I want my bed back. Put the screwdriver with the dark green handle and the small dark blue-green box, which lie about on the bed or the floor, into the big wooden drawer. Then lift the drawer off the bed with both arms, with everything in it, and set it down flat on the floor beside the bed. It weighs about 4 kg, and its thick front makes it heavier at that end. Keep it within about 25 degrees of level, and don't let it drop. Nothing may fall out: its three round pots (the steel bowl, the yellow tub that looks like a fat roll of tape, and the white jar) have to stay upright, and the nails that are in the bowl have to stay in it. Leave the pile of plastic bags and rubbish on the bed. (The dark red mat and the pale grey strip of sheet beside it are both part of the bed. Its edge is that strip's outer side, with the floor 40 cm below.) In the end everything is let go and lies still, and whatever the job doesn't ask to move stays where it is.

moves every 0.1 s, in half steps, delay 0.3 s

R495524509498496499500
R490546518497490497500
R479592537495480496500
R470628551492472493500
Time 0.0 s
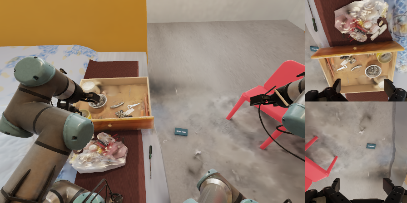C550 R617623353504588548400502505087 L432628361500589545400498504087

R464662564490466492500
R457684572488462492500
R453696577486460491500
R451704579486458491500
R451706579487456489500
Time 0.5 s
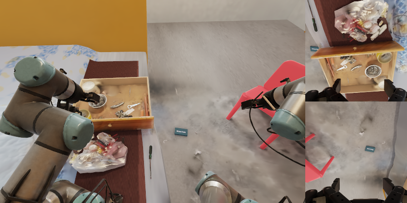C550 R615637359502589545400505495087 L432628361500589545400498504087

R451708579487456489500
R451708579487456489500
R449708578487456489500
R449708578487456489500
R449708578486456491500
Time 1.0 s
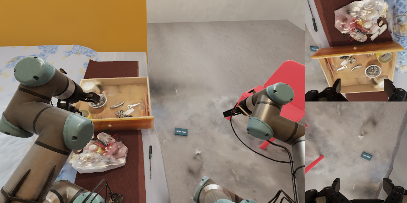C550 R608667372497592539404508473087 L432628361500589545400498504087

R451708579486456491500
R451710579486456491500
R451710579487456489500
R451708579487456489500
R452708581487456489500
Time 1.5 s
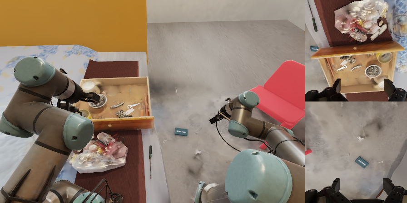C550 R601698384494595531413510451087 L432628361500589545400498504087

R452708581487456489500
R452708581487456489500
R452708581489456490500
R452710581489456490500
R452710581488456492500
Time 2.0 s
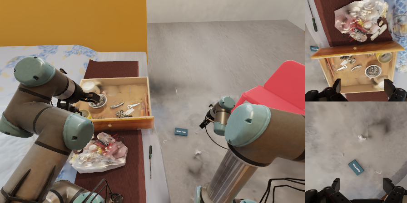C550 R594729396493597522428510432087 L432628361500589545400498504087

R452710581486456491500
R454710582486456491500
R454710582487456489500
R455708580487456489500
R453710579487456489500
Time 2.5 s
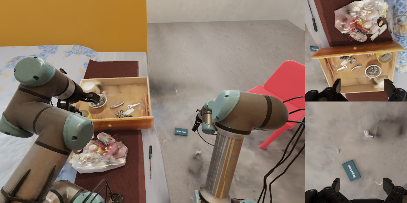C550 R587760408493599514445508417087 L432628361500589545400498504087

R453710579487456489500
R454702575486458491500
R457692572488460492500
R464660560490468492500
R470630547492474493500
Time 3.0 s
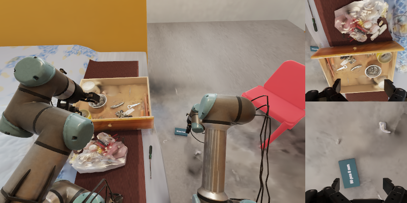C550 R580791421496600506466504406087 L432628361500589545400498504087

R479588531495482496500
R487554519497488497500
R493530508498494499500
R497516503
R497508501
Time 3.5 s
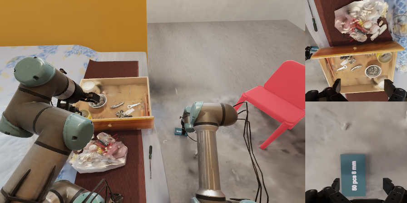C550 R575815430500600500482500402087 L432628361500589545400498504087

R498504499
hold
hold
hold
hold
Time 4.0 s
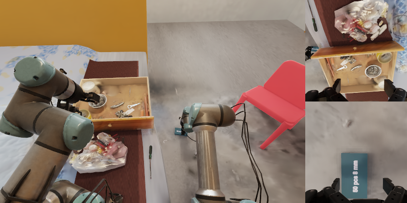C550 R575816430500600500484500401087 L432628361500589545400498504087

R501518515
R503538530
R503558530
R503572524
R501570515
R501564509
R501544504
R501528503
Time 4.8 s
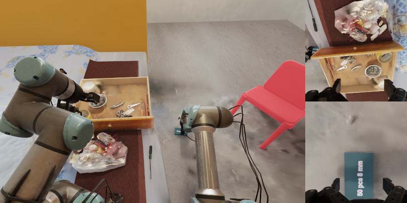C550 R575823433500600500484500401087 L432628361500589545400498504087

R501514503501500498460
R501504503501500498460
R502498501501500498460
R502494501
R500492500500500500460
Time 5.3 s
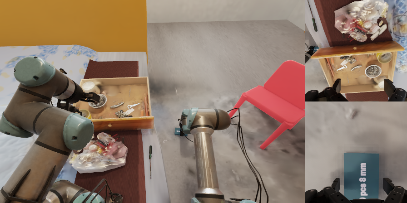C550 R575829434500600500484500401087 L432628361500589545400498504087

R500490500500500500460
R500490500500500500460
R500490500500500500460
R500492500500500500460
R500494500
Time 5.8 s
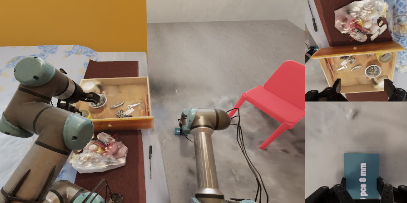C550 R575829434500600500484500401062 L432628361500589545400498504087

R500494500
hold
hold
hold
hold
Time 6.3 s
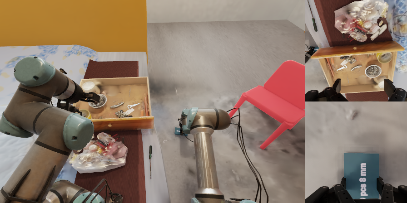C550 R575828434500600500484500401062 L432628361500589545400498504087

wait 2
R500478500
R500454500
R500404500
R500364500500504500490
R498328499500506500490
R498302499500508500490
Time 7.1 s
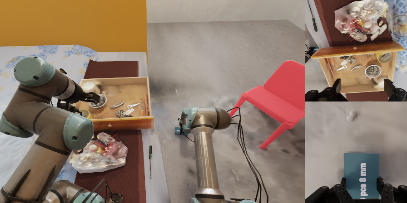C550 R575825434500600500484500401062 L432628361500589545400498504087

R492288499500510500490
R490280499500512500490
R482276496500512500490
R478276497500514500490
R470276496500514500490
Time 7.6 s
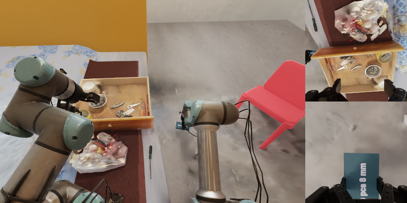C550 R574797434500600500480500402062 L432628361500589545400498504087

R464278494500514500490
R453278495500514500490
R445280495500516500490
R432284495500516500490
R422288493500518500490
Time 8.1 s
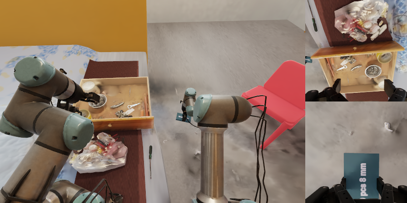C550 R571766434500600500474500403062 L432628361500589545400498504087

R407294495500518500490
R394300495500518500490
R375312495500520500490
R361322494502520501490
R342340492502520501490
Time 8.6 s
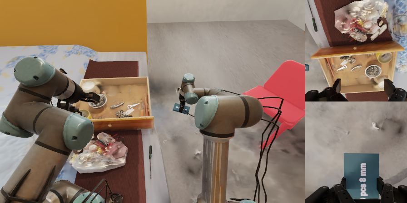C550 R560734433500600500466500406062 L432628361500589545400498504087

R328354492502520501490
R311378491500520500490
R299398489500520500490
R289422489500520500490
R283446488500518500490
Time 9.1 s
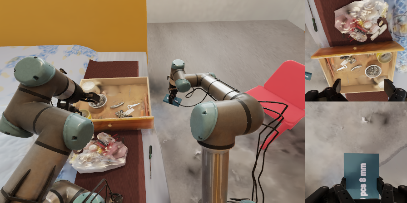C550 R539709433500600500456500410062 L432628361500589545400498504087

R279466488500516500490
R277482488500516500490
R277510488500516500490
R279532488500518500490
R298574488500516500490
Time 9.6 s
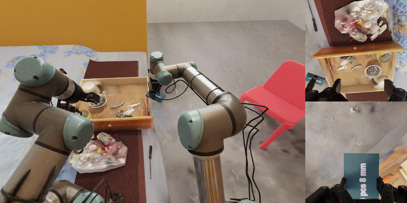C550 R507697431500600500447500415062 L432628361500589545400498504087

R316610490500512500490
R361636492500508500490
R399652494
R438636496
R465616499
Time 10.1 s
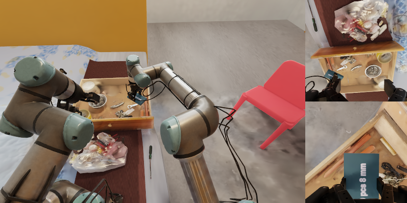C550 R473705429500600500440500420062 L432628361500589545400498504087

R481592500
R492576497
R496556499500500500522
R500540500500500500522
R500526500500500500522
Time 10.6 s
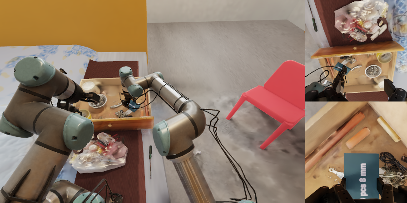C550 R466722429500600500440500420062 L432628361500589545400498504087

R500516500498500499522
R500510500498500499522
R500508500498500499507
R500504500
hold
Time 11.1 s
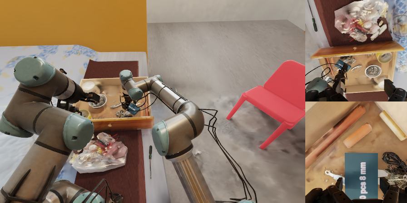C550 R465727429500600500440500420081 L432628361500589545400498504087

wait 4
R500472500
R500446500
R505396491502512501500
R508352484502524501500
R523336444502538501500
